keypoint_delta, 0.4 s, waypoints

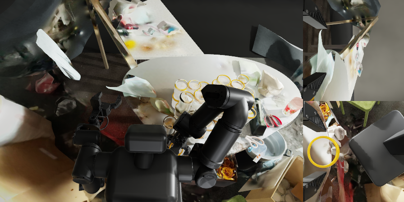R 166 1102 353, 0 100 0, -82 0 57, 101. L -240 943 656, 17 26 95, 98 -1 -17, 108. Camera 1103, 1 85 53, 100 -1 0

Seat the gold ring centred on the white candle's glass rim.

R499499501475501516523501482
